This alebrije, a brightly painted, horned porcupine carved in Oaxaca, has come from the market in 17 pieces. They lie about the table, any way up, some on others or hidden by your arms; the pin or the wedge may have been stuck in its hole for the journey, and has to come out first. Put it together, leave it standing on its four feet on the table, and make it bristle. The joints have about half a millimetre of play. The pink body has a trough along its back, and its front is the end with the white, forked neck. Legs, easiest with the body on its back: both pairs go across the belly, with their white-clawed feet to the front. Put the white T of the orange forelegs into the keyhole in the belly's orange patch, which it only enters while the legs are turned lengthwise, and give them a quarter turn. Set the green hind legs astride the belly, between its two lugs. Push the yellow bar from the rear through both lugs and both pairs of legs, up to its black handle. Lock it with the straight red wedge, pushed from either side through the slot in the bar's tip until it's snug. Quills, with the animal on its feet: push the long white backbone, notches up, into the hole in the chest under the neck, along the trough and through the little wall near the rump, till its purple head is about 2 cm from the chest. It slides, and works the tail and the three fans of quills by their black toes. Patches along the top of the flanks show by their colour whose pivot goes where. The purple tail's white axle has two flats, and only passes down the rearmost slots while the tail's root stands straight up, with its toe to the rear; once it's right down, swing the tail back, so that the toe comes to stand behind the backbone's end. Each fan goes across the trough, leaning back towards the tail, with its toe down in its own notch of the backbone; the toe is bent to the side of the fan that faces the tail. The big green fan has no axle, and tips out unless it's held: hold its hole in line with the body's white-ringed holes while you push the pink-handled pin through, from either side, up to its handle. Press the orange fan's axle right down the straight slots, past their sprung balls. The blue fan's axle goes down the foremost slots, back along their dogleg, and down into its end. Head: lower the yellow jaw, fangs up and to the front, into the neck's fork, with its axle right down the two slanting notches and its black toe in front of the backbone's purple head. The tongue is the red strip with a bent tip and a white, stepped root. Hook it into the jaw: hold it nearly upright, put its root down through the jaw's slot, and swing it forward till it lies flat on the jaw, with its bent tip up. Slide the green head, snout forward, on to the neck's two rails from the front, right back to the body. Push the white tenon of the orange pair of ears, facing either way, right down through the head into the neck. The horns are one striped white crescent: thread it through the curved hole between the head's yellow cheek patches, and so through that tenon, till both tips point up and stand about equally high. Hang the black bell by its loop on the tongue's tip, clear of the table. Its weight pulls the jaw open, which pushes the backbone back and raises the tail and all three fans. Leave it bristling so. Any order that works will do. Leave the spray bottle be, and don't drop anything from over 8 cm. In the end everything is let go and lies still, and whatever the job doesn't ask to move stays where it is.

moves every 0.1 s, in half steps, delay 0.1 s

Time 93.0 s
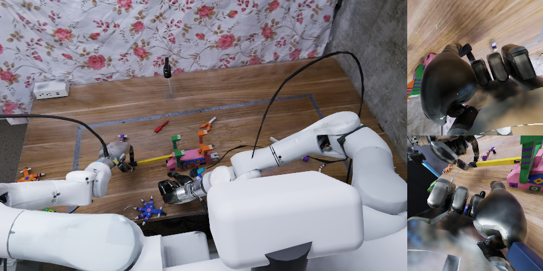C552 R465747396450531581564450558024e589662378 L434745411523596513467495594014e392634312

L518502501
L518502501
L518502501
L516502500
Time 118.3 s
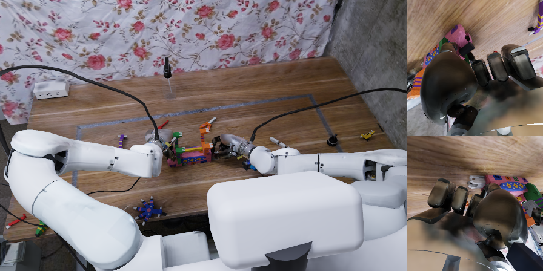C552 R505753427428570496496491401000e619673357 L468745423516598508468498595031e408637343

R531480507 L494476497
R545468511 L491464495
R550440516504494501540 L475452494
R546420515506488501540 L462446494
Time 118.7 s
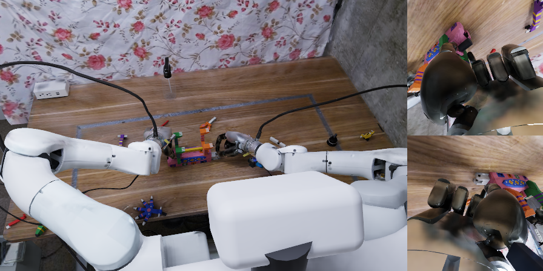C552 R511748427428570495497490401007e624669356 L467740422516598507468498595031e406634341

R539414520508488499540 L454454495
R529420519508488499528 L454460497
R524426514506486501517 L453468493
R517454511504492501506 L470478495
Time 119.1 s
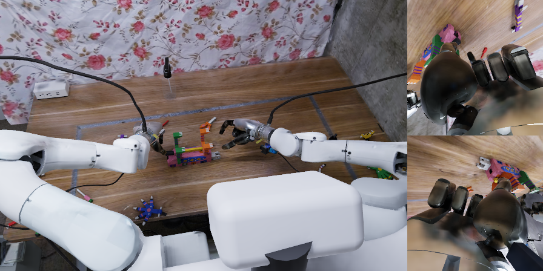C552 R517733429429570491507494400059e631659353 L459732421515599507469498595031e402627335

R516460513506496499500 L482486499
R513460506504492499500 L490492496
R517456511504492501500 L488496496
R516462513504496501500 L491496495
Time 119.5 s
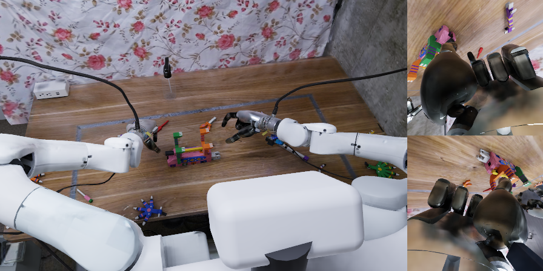C552 R520725430429570488513496401062e634655351 L455729421515598508468497595031e400625331

R515474510504498499500 L492496497
R509480505 L496498497
R508482503502496500500
R508484503 L501502496
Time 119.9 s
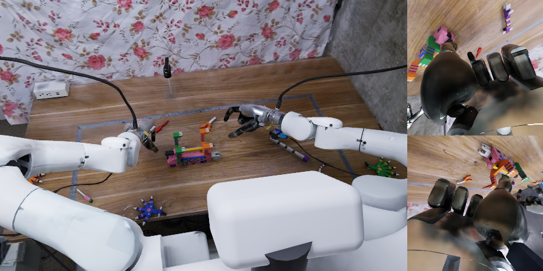C552 R521720431430570488516498401062e636652350 L454728421515598508468497595031e399624329

R511486508 L501502496
R511486508502498498500
R507484505
R507488505
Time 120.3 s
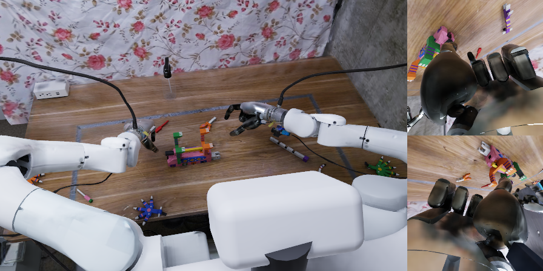C552 R522717432430570487518499402062e637651349 L454728421516598508468497595031e399624329

R505494505
R504500503
R504500503
R504500503
R504500503
R504500503
hold
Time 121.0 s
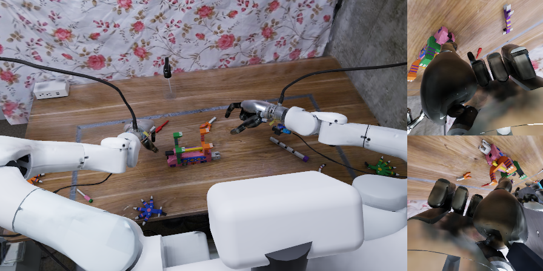C552 R523716432430571487518499402062e637650349 L454728420516598508468498595031e399624329

hold
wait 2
R494512499
R490522496
R479548493
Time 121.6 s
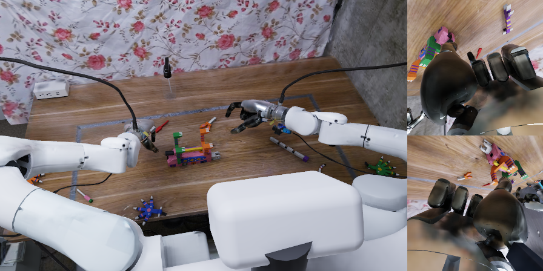C552 R523716433430571488517500402062e636651349 L454728420516598508468498595031e399624329

R471568489
R478554488
R479554489
R475562494
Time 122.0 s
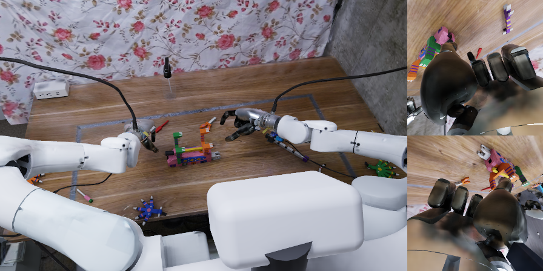C552 R518725432430571488518500402062e633656352 L454728420516598508468498595031e399624329

R476560488
R476562488
R473566492
R476560488
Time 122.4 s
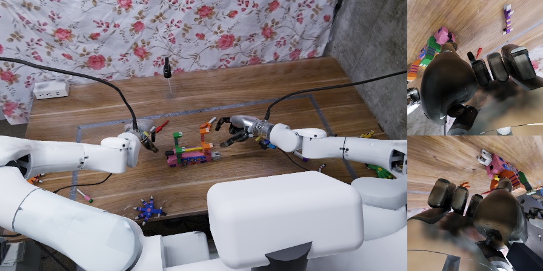C552 R514736432430571488517500401062e629662355 L454728420516598508468498595031e399624329

R478554486
R477546492
R475542490500502500500
R483530489
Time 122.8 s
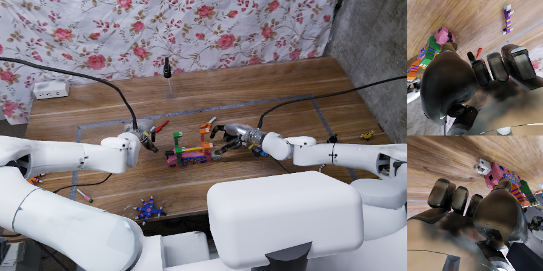C552 R509745431430571488517500401062e624667357 L454728420516598508468498595031e399624329

R485526490
R487524494
R485522494
R487518494
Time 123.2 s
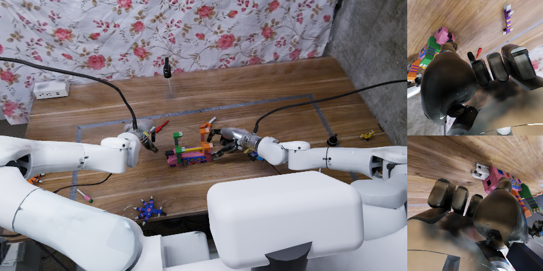C552 R506749430430571489516500401062e621670358 L454728420516598508468498595031e399624329

R491514495
R491514495
R491516495
R491514493
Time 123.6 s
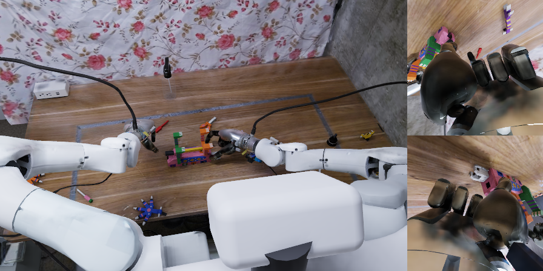C552 R505751430430571489516500401062e620672358 L454728420516598508468498595031e399624329

R493510493
R495508495
R495506495500498500460
R499506496500498500460
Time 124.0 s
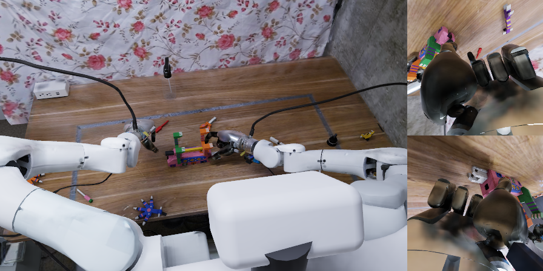C552 R503752429430571489516500401051e619672358 L454728420516598508468498595031e399624329

R499506496500500500463
R499506496500500500463
R499506494498500500463
R499506494
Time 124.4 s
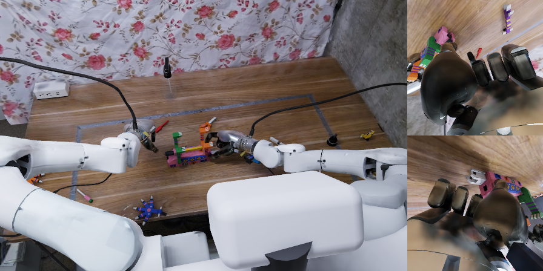C552 R503752429430570488517500401041e619673358 L454728420516598508468498595031e399624329

R499506496
R499506496
R499504496
R499504496
R499506496
R499506496
R499504496
R499504494
R499506494
R499506496
R499506496
R499504496
R499504496
R499506494
R499506494
R499506496
R499506496
R499504496
R499504496
R499506494
R499506494
R499506496
R499506496
R499504494
R499506494 L502494498502504498531
R499506496 L507490497507508497531
R499506496 L509480495511514492516
R499506494 L513472492516520486500
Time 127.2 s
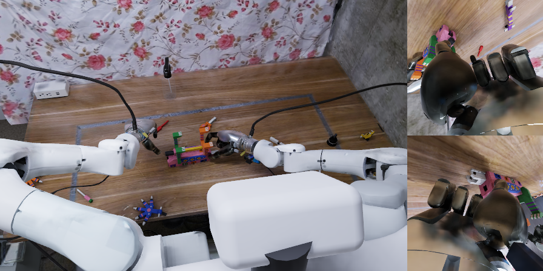C552 R503752429430570488516500401041e619673358 L455727420518598510473495596060e397624326

R499498494 L511466492519522485500
R499490494 L507466495521522485500
R499476492493500503490 L507466495520524487500
R501460494489500506490 L507470495520524487500
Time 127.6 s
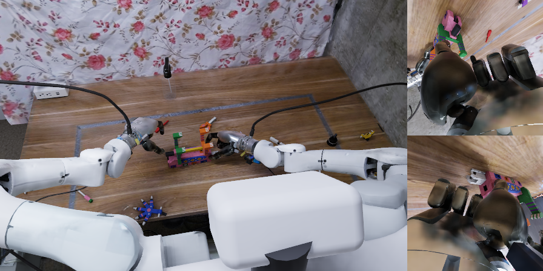C552 R504752428430570487516498401041e620672358 L460721418531593519490484598061e394625317

R501454496482500511490 L509470495522524487500
R501456494475500516490 L511472496522526489500
R504462490471500518490 L513476492520526491500
R509468491469500517490 L513478492520526491500e500516502
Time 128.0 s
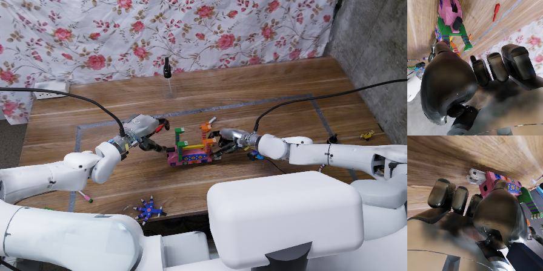C552 R505746425425561476517482403041e623669357 L464714416543586526508468594061e393627313

R509468493469500517490 L518478491521526493500e502516510
R509468493469500517490 L517478493521526493500
R507468493469500517490 L520480489521528495500
R507470491469500517490 L524478492523528497500
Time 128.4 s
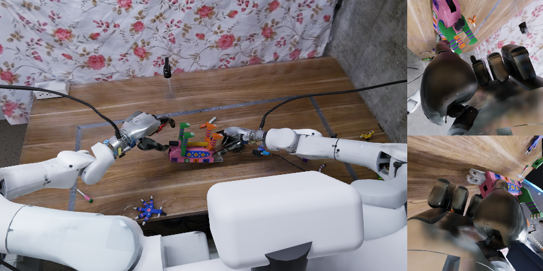C552 R507741422419545462521461410041e624667357 L469708414553579530523452585061e393629315

R507470491469502517490 L526478490522526499500
R509472491469502515490 L528478490524526500500e505518519
R510474489467500517490 L530476490524528502500e504520515
R508474489467500517490 L530476490524524504500
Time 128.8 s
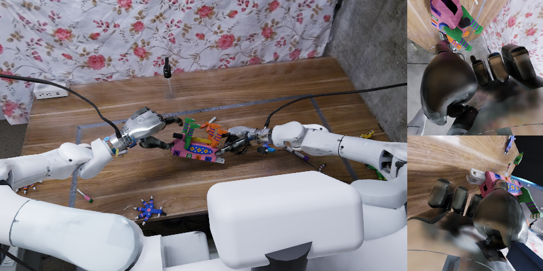C552 R509736419415525454526444422041e625666356 L474702412560573532539438568061e395630321

R508474489469500517490 L532476489525522508500
R504474486469500517490 L536470487525524510500
R504476486467500517490 L540464488526522514500e498500498
R504476484467500517490 L542462490526520518500e496498489
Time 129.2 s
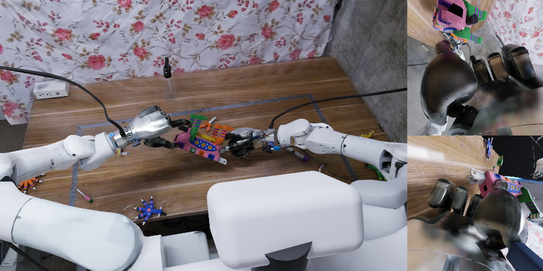C552 R512731416413503451533430437041e625667356 L481697408561572534554432549061e395630323

R506476485467500517490 L542462488521516519500
R506478485467500515490 L543466484518514525500
R506478485467500515490 L545460487518510529500
R504476484467500517490 L544460489516506529500
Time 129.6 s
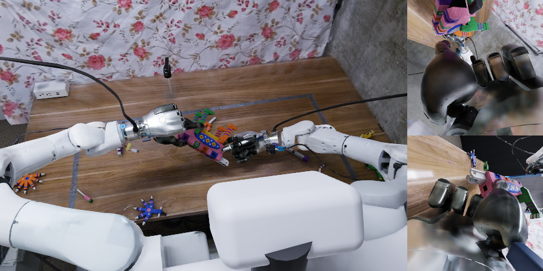C552 R514727413414481453542421455041e624668356 L489693405551577537571437533061e395627321

R504476484465500517490 L534468491511504522500
R507478483465500517490 L523476495506502515500
R507476483467500517490 L510486500503500507500
R507478483467500517490 L506490499
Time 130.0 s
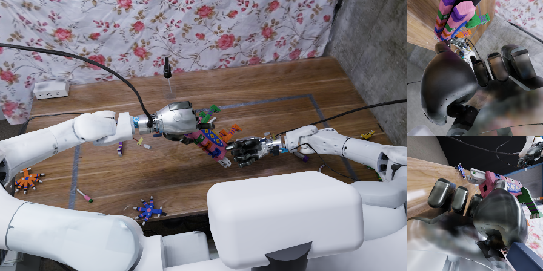C552 R516723410417460461551418475041e623670356 L495689403540582540580447529061e395623319

R505476483467500517490 L502494502
R505476483467500517490 L499496504
R505476481465498519490 L499496504
R507478481465498519490 L502496502
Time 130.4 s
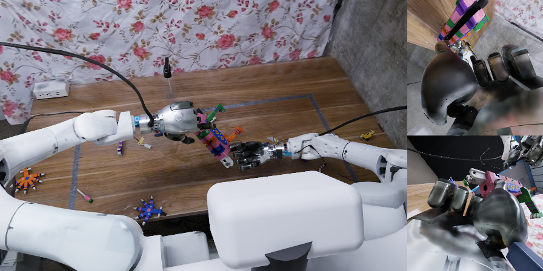C552 R518718407423443473561421494041e623671355 L495689403540582540580447528061e395622319

R505480481465500517490 L501496504
R507480479465500517490 L499496504
R508480477467498517490 L499496504
R507484481472498514490 L499496504e503486505
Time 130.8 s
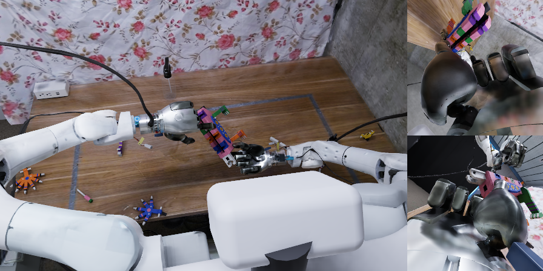C552 R520714403430429489570430513041e623673354 L495689403540582540580447528061e395622319

R504488486478500511490 L499496504e503486505
R504488488482500509490e502512486 L499498504
R502488486482498509490 L501496504
R504484488482498509490 L499498504
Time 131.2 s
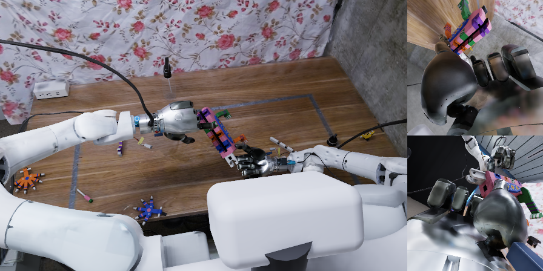C552 R521712401435424500574437523041e623675352 L495688403541582541580447528061e395621320

R501484492485500508490
R501486492487500508490
R501488492489500508490
R501492494493500505490
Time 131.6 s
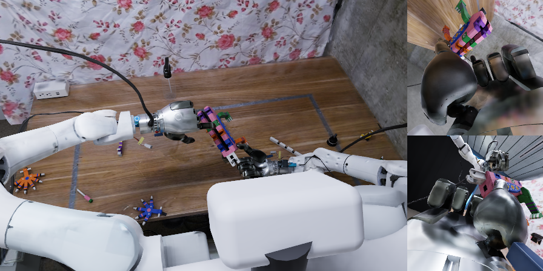C552 R522710400439421508577443529041e624676350 L495688403541582541580447528061e395621320

R499494496
R498496498
R498496498
R498496498
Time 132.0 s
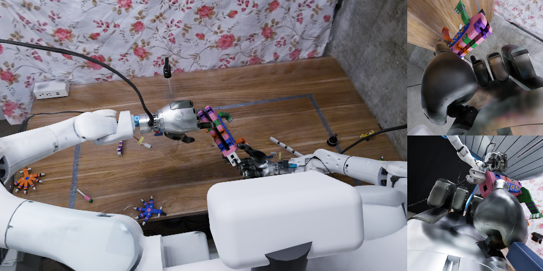C552 R522709399440421510578445530041e624676350 L495688403541582541580446528061e395621320

R498496498
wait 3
L511500506
L521502511
L533510519
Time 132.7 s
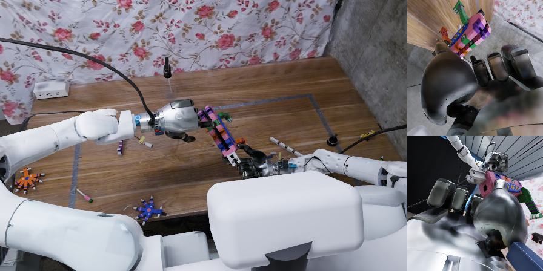C552 R522709399440420510578445530041e624676350 L496688404541582541579446528061e396620321

L539514522498502502500
L538514518
L528518514
L521520511
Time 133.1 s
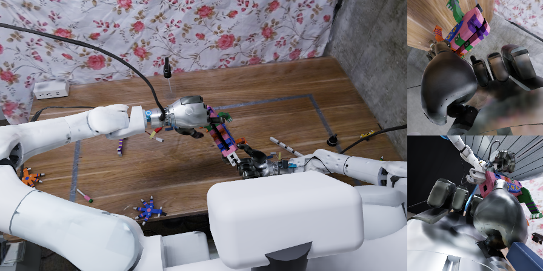C552 R522709399440420510578445530041e624676350 L502689409540582541580447528061e399619328

L515520508
L514516504
L510512504
L510512504
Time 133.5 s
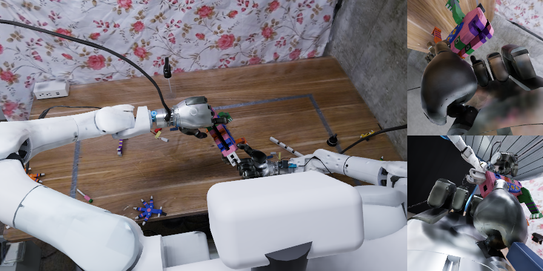C552 R522709399440420510578445530041e624676350 L505692411540582540580447528061e401620332

L510512504
L508512503
L506510503
L504508503
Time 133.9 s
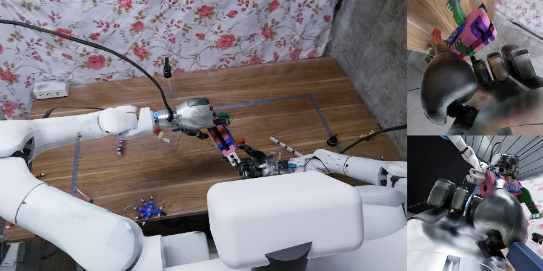C552 R522709399440420510578445530041e624676350 L506694412540582540580447528061e402621334

L504504501498502498460
L502502498498502498460
L502502498500500500461
L503502496500500500461
